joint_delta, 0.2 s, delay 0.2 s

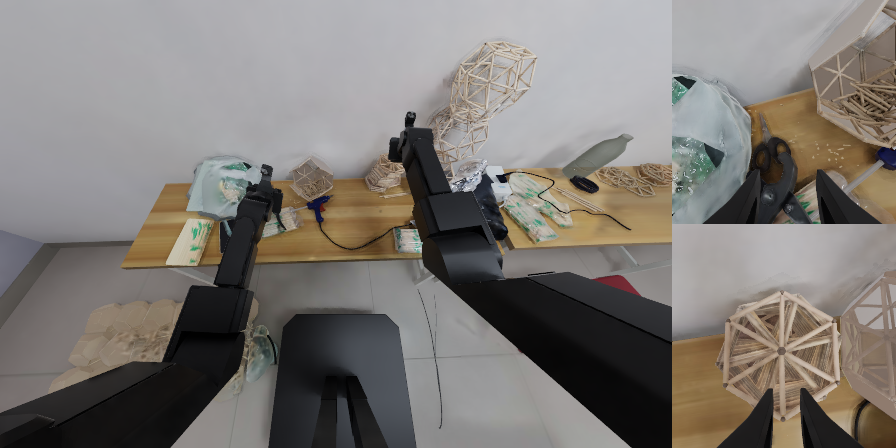R joints -39 2 9 -59 -5 -13 63, 750 -196 204, 57 -6 -82, -11 -99 0, 16. L joints 9 -9 -4 86 -4 -3 -37, 630 241 167, 85 5 -53, -10 -96 -25, 35. Torso joints 26. Base. Camera 217 24 659, 50 0 -87, 0 -100 0

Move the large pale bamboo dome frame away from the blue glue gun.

R585529500342500507528501 L537485449485450471474501 B500500499
